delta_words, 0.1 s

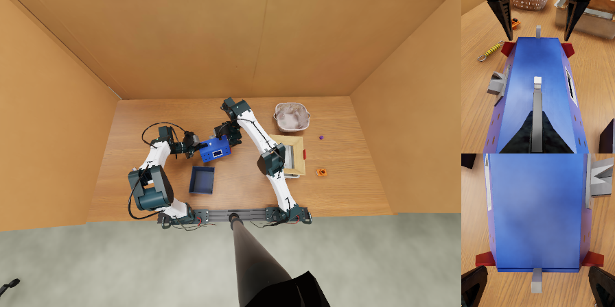R -9 780 373, -26 96 -13, -32 4 95, 92. L -149 764 325, 83 48 28, 33 -2 -94, 6. Camera 896, 0 94 35, 100 0 0

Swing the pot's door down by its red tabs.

R left 11 up 16 near 4 tipaway 1 ccw 1 tipleft 3 open 1 L right 0 tipaway 0 close 6
